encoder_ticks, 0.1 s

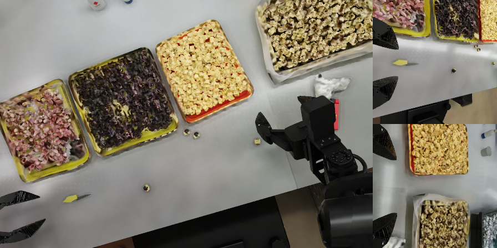R joints 30 -3 -8 -137 6 59 19, 343 -279 79, 66 6 -75, 10 -99 1, 92. L joints 34 67 6 -97 12 -14 -63, 260 336 96, 1 -65 -76, -100 -1 0, 49. Camera 284 -79 847, 10 3 -99, -28 -96 -6
2388,2014,1952,485,2117,2722,2265,92,2432,2809,2118,946,2188,1891,1332,49

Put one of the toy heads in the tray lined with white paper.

2451,2031,1995,464,2091,2722,2185,92,2438,2813,2126,944,2189,1887,1329,50
